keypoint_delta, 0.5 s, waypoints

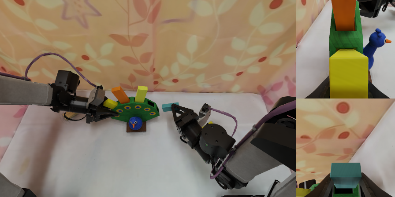R 96 477 241, -44 22 87, 29 95 -9, 28. L -118 490 245, 95 33 -1, 2 -10 -99, 27. Camera 574, 0 86 52, 100 0 0

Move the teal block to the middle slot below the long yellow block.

R504500500505545492493490497 L500500500499502527500497473
